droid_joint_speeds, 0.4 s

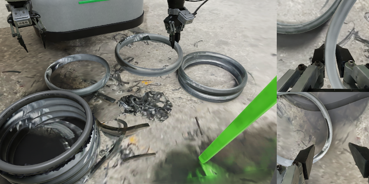R joints -25 19 -57 116 115 -28 49, 254 -287 168, 5 0 -100, 6 -100 0, 55. L joints 5 -39 78 -101 -126 7 -50, 361 219 118, 19 1 -98, 13 -99 1, 16. Camera 946 -231 530, -65 32 -68, 43 90 2

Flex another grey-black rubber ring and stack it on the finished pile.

[0.06, 0.00, -0.06, 0.00, 0.01, 0.01, 0.00, 0.45, 0.01, 0.28, -0.20, 0.44, 0.12, 0.51, 0.45, 1.00]
